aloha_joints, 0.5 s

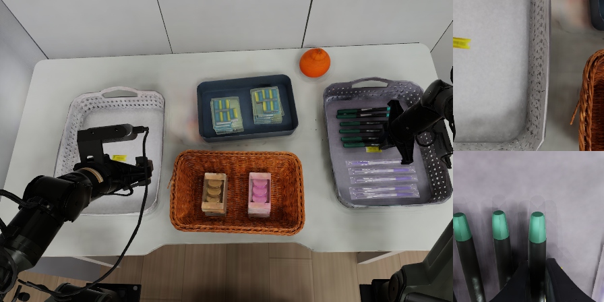R joints -15 122 -73 14 48 64, 367 -372 20, 1 17 -99, -100 1 -1, 9. L joints -13 60 -36 3 36 -18, 259 241 199, 52 -13 -85, -1 -99 15, 99. Camera -2 1 864, 40 4 -92, -3 -100 -6
[-0.234, 1.050, -0.632, 0.051, 0.630, -0.309, 0.99, -0.262, 2.121, -1.272, 0.243, 0.829, 1.119, 0.09]

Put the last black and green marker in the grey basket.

[-0.226, 1.042, -0.664, 0.140, 0.736, -0.281, 0.99, -0.260, 2.125, -1.269, 0.235, 0.828, 1.112, 0.01]
